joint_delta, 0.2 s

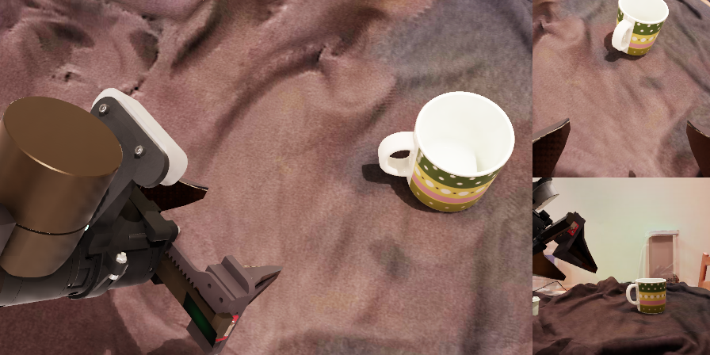R joints -38 76 35 2 7 -7, 275 -240 119, 51 -58 -64, -62 -76 20, 88. Camera 62 -317 630, 45 11 -88, 23 -97 0

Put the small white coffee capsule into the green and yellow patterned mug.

R553491550384492518500
